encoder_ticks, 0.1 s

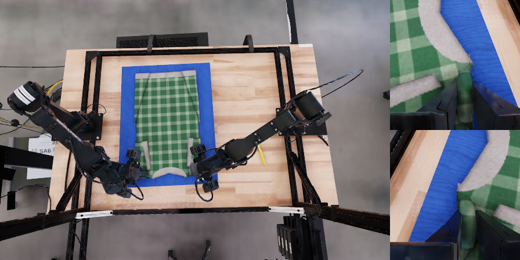R joints 29 112 73 -13 7 9, -216 -17 88, -18 59 -78, 95 30 0, 12. L joints -49 88 45 -16 -23 -30, -223 182 86, -12 -61 -78, -98 21 -2, 12. Camera -273 -29 1014, 24 0 -97, -2 -100 -1
2378,3317,2874,1902,2128,2149,12,1490,3046,2566,1869,1783,1704,12

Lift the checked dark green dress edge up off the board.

2378,3317,2874,1902,2128,2149,0,1490,3047,2565,1870,1783,1704,0
